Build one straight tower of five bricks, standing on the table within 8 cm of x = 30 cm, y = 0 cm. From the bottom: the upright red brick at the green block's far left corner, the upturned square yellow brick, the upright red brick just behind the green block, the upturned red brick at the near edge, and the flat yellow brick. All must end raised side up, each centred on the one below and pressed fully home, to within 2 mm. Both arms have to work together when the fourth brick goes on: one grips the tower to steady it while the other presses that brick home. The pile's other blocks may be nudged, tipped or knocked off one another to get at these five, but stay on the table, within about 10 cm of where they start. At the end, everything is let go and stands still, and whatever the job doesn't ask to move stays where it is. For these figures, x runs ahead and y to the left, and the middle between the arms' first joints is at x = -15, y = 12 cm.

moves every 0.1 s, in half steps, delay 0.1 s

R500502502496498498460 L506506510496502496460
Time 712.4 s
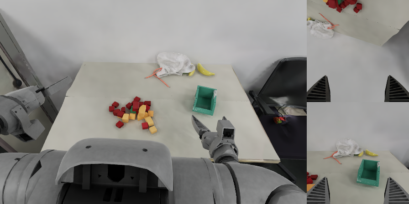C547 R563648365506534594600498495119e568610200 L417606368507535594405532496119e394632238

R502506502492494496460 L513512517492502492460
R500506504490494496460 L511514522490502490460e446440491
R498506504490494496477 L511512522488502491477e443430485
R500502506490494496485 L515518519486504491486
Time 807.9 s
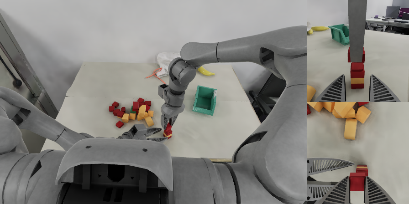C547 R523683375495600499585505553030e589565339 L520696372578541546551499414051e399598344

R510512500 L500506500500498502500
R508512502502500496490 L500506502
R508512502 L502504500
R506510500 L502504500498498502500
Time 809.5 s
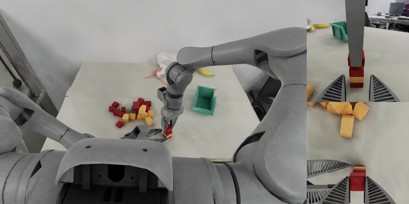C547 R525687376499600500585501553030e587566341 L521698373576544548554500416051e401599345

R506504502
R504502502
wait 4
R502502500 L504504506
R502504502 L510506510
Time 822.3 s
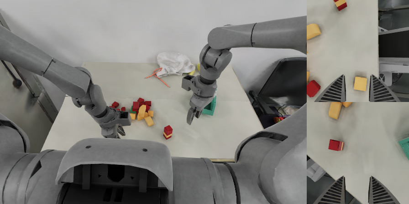C547 R552667373500600499574501567050e600549325 L469692361522597507502507400051e405538342

R498496508 L492502494496506508500
L492502494496504508500
L494502496498504508500
Re490478498 L494504496498504506500
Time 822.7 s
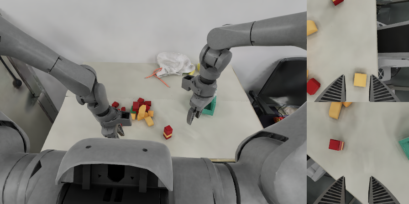C547 R552666374500600500574500567050e599546325 L467692360516599505498506400051e410536343

Re488474499 L494504496496502506500
R498496506 L496502496496502506500
L498502496498502504500
L498500494
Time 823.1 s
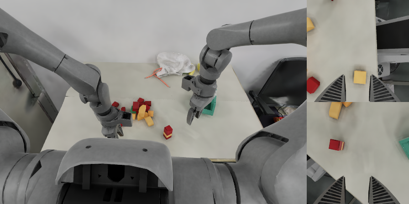C547 R552667374500600500574500567050e598544325 L466693360512599504496505400051e413536344

L498502496498502504500
L498502496496504508500
Re492484498 L500504496496504508500
Re492482498 L498504496496504508500
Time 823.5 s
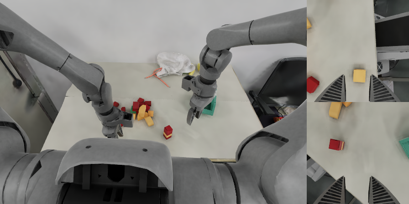C547 R552667374500600500574500567050e597543325 L465693360509600503494504400051e416536345

R498496502 L498504494496504506500
L498504496498504506500
L498504496498504508500
L500504496496504508500
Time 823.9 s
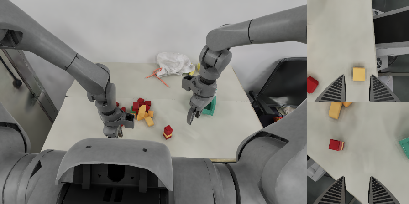C547 R552666374500600500574500567050e596541325 L464694360504600502490502401051e421536347

L500504494496502506500
L500502494
L502500496
hold
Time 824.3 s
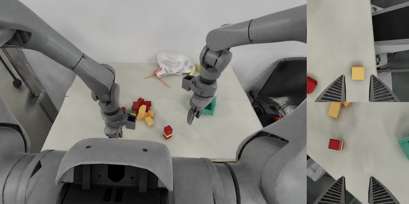C547 R552666374500600500574500567050e596541325 L464695360500600501488501401051e425536347

hold
L502500496
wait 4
L500508500500500500494
L498518500500500500494
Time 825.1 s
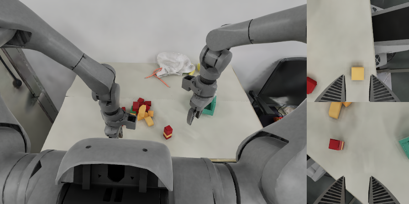C547 R552667374500600500574500567050e596541325 L464695360500600500489500401051e425536347

L498522502
L498524504
L500522506
L502520506
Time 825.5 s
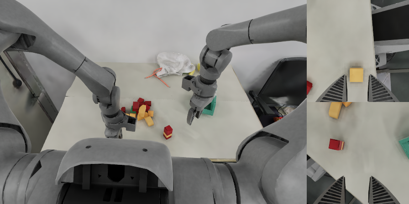C547 R552667374500600500574500567050e596541325 L464699359500600499489499401045e426539349

L502518506
L500518506
L500518506
L502518506
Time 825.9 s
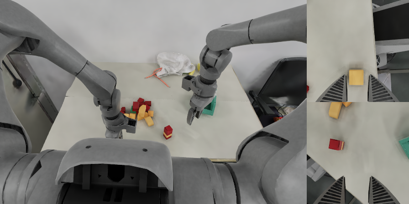C547 R552667374500600500574500567050e596541325 L464702359500600499489499401045e426542350

L502514506
L500510506
L500506506502502500460
L500502506502502500460
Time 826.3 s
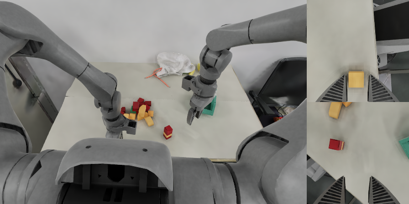C547 R552667374500600500574500567050e596541325 L464704359500600499489499401045e427544351

L500500506502500500472
L500500506502500500472
L500500506502500500472
L500488506
L500476506
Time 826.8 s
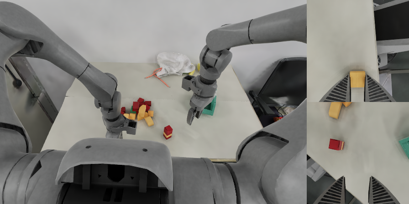C547 R552667374500600500574500567050e596541325 L464704359500600500489500401029e427544351

L500476502
L500474498
L500470498
L500474500
